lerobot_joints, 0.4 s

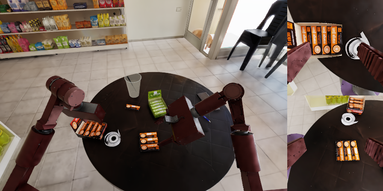R joints 166 -87 -97 -84 59 114 -57, 561 -63 172, -3 70 -71, 100 5 0, 92. L joints 13 95 -63 -88 -15 118 -22, 656 246 122, 26 -6 -96, -20 -98 0, 71. Base. Camera 255 0 658, 74 0 -68, 0 -100 -1
{"right_j1.pos": 165.5, "right_j2.pos": -87.0, "right_j3.pos": -97.0, "right_j4.pos": -83.6, "right_j5.pos": 58.9, "right_j6.pos": 113.6, "right_j7.pos": -56.6, "right_grip.pos": 100, "left_j1.pos": 13.4, "left_j2.pos": 94.9, "left_j3.pos": -62.5, "left_j4.pos": -88.3, "left_j5.pos": -15.3, "left_j6.pos": 117.5, "left_j7.pos": -22.3, "left_grip.pos": 77, "forward.pos": 0.0, "left.pos": 0.0, "turn_left.pos": 0.0}

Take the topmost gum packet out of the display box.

{"right_j1.pos": 165.5, "right_j2.pos": -87.0, "right_j3.pos": -97.0, "right_j4.pos": -83.6, "right_j5.pos": 58.9, "right_j6.pos": 113.6, "right_j7.pos": -56.6, "right_grip.pos": 100, "left_j1.pos": 18.6, "left_j2.pos": 93.8, "left_j3.pos": -60.6, "left_j4.pos": -87.4, "left_j5.pos": -14.1, "left_j6.pos": 111.4, "left_j7.pos": -23.0, "left_grip.pos": 59, "forward.pos": -0.1, "left.pos": 0.0, "turn_left.pos": 0.0}
